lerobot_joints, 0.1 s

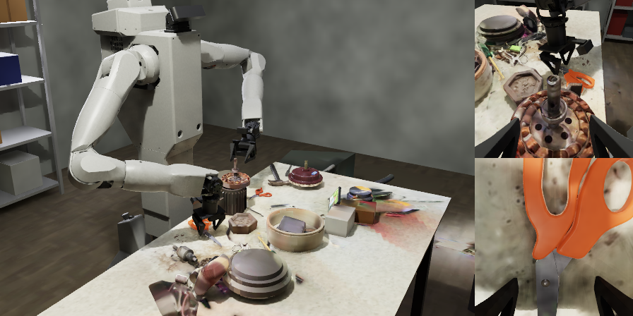R joints -22 -50 62 109 41 18 79, 345 -161 20, -17 6 -98, 34 94 0, 65. L joints 16 82 -69 -128 39 -13 15, 288 133 203, 24 -91 -35, -97 -26 0, 60. Camera 1360 -1450 908, -53 78 -34, 83 56 0
{"right_j1.pos": -21.9, "right_j2.pos": -50.0, "right_j3.pos": 61.9, "right_j4.pos": 108.6, "right_j5.pos": 41.1, "right_j6.pos": 18.0, "right_j7.pos": 78.7, "right_grip.pos": 73, "left_j1.pos": 16.4, "left_j2.pos": 81.9, "left_j3.pos": -69.1, "left_j4.pos": -128.0, "left_j5.pos": 39.0, "left_j6.pos": -12.9, "left_j7.pos": 14.9, "left_grip.pos": 67}

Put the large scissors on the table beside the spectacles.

{"right_j1.pos": -21.9, "right_j2.pos": -49.8, "right_j3.pos": 62.1, "right_j4.pos": 107.9, "right_j5.pos": 41.6, "right_j6.pos": 18.0, "right_j7.pos": 78.3, "right_grip.pos": 72, "left_j1.pos": 16.3, "left_j2.pos": 82.0, "left_j3.pos": -69.2, "left_j4.pos": -128.0, "left_j5.pos": 39.0, "left_j6.pos": -13.0, "left_j7.pos": 15.0, "left_grip.pos": 67}
